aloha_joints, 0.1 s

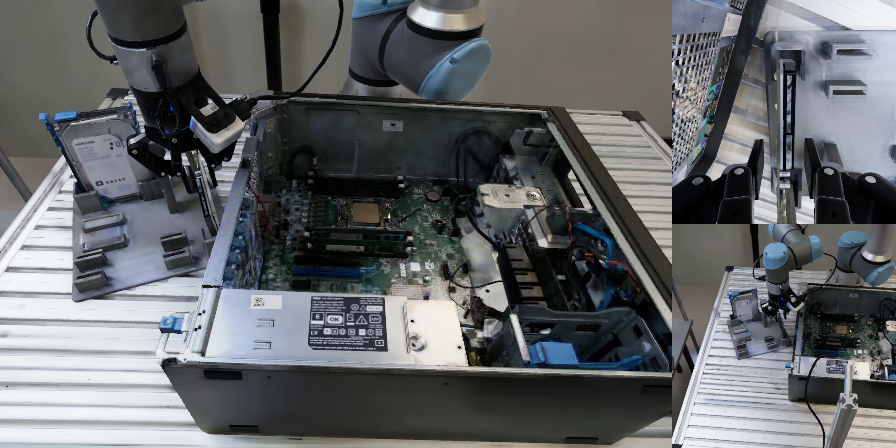R joints 33 -88 125 -124 -93 -77, 322 -276 95, -9 3 -100, 35 -93 -6, 32. Camera 763 -112 477, -69 5 -72, 2 100 5
[0.582, -1.531, 2.186, -2.156, -1.631, -1.346, 0.37]

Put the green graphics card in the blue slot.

[0.580, -1.522, 2.195, -2.174, -1.631, -1.347, 0.36]
